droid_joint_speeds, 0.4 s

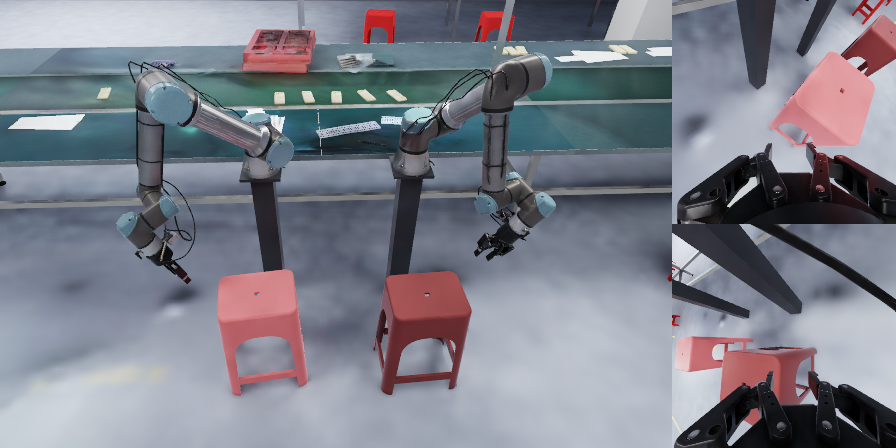R joints -59 -43 119 -146 -113 32, -335 -544 565, 7 50 -87, 8 -87 -49, 58. L joints 212 -39 113 -143 -80 -15, -379 582 532, 4 -39 -92, -71 -66 25, 58. Camera -1540 59 1745, 77 -3 -64, -4 -100 0

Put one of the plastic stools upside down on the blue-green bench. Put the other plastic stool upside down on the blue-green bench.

[-0.08, 0.07, 0.10, -0.17, 0.06, 0.10, 0.35, -0.05, 0.09, 0.04, -0.09, -0.02, 0.06, 0.35]
